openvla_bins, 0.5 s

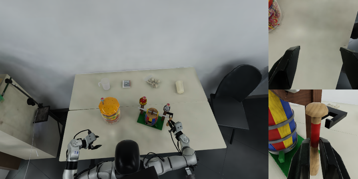R 261 234 1100, -43 -65 63, 90 -35 25, 10. L -237 347 1003, 70 10 71, 43 74 -52, 56. Camera 1159, 0 -57 -82

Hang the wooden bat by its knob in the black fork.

130 124 131 128 128 127 0 128 128 128 128 128 128 175
